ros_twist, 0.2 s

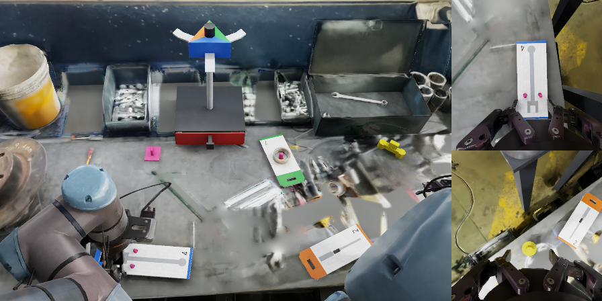R 311 -478 61, 0 1 -100, 54 84 0, 87. L 318 194 18, 0 0 -100, -100 9 0, 70. Camera 5 3 847, 59 -4 -81, -3 -100 3

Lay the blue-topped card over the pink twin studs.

right_twist: {linear: {x: 0.000, y: 0.000, z: 0.000}, angular: {x: 0.00, y: 0.00, z: 0.00}}
right_gripper: {position: 0.088}
left_twist: {linear: {x: 0.020, y: -0.031, z: -0.004}, angular: {x: 0.00, y: 0.00, z: 0.00}}
left_gripper: {position: 0.031}
